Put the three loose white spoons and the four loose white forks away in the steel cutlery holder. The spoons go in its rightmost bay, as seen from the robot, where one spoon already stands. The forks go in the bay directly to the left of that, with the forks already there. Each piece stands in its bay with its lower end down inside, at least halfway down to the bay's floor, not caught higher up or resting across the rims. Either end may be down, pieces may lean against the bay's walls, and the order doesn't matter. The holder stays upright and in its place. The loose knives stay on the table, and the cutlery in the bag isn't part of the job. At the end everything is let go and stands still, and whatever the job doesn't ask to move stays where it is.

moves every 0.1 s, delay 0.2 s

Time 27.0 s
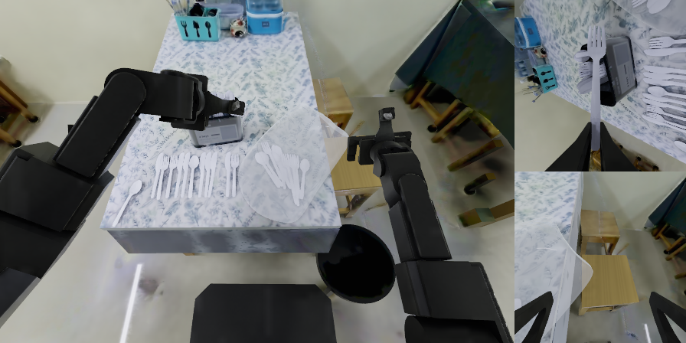C559 R578627357509552585598483500099e584606239 L468592358499574567473564428008e411571282

L492474539498532536492e498386550
L491480535497533538492e510374542
L490485534497535540492
L490497529496533537492
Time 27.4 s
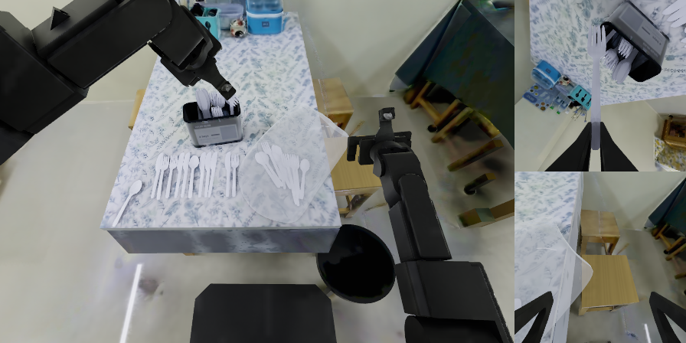C559 R578627357509552585598483500099e584606239 L469582372498575566425542449008e411539301

L491502527497530535492e544429516
L498511522498516521492
L502518521500504507492
L503525513
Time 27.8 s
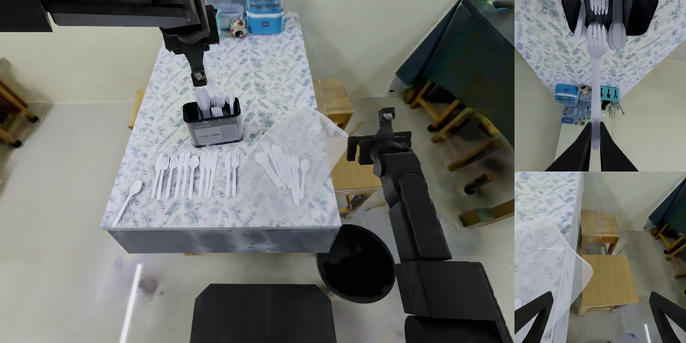C559 R578627357509552585598483500099e584606239 L467578383492575565401504484008e421507310

L501525508
L503515503
L504508501
L504506499
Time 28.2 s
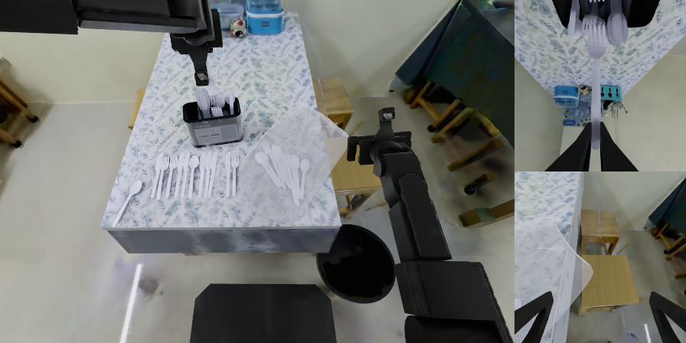C559 R578627357509552585598483500099e584606239 L467583389491575565401501485008e427507312

L504506498
L504506498
L505506498
L504506498
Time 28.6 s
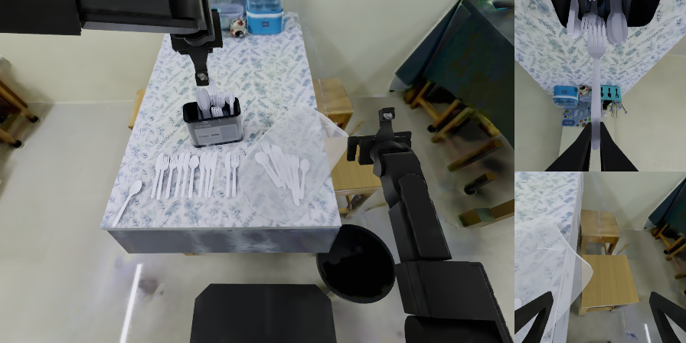C559 R578627357509552585598483500099e584606239 L466583389491575566401501485008e428508313

L503504498
hold
hold
hold
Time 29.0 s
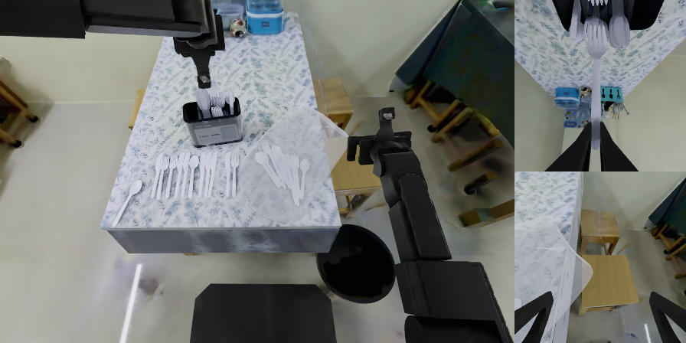C559 R578627357509552585598483500099e584606239 L468585389491575565401500486008e428509313

L500504502
L501508504
L500512506
L501513507
L500513505
